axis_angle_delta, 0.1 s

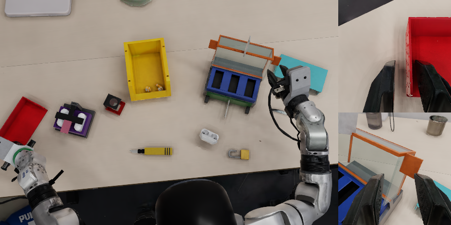R 371 -309 134, 94 14 -31, 15 -99 0, 33. L 317 458 14, 46 61 -65, 79 -61 -1, 21. Camera 92 33 930, 26 -5 -96, -18 -98 0

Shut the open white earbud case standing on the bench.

right position: 0.0 0.0 0.0; gripper: 3.4
left position: 0.1 -0.2 0.2; rotation: -0.37 -0.73 -0.57 0.4; gripper: 2.1
